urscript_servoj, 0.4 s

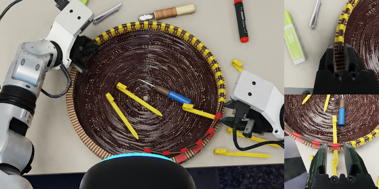R joints -15 -66 8 -17 34 34 56, 261 -150 88, 27 69 -67, 92 -38 -2, 25. L joints -62 37 -38 44 -34 34 -37, 426 113 47, 55 -50 -67, -67 -74 1, 14. Camera -2 0 864, 36 1 -93, 1 -100 -1
servoj([-0.2601, -1.1571, 0.1384, -0.3025, 0.5995, 0.5959, 0.9749]) # right
rq_move(177) # right
servoj([-1.0837, 0.6434, -0.6682, 0.7607, -0.5886, 0.5917, -0.6420]) # left
rq_move(211) # left

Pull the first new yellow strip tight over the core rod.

servoj([-0.0973, -1.1492, 0.0209, -0.1567, 0.5956, 0.3205, 1.0852]) # right
rq_move(176) # right
rq_move(255) # left
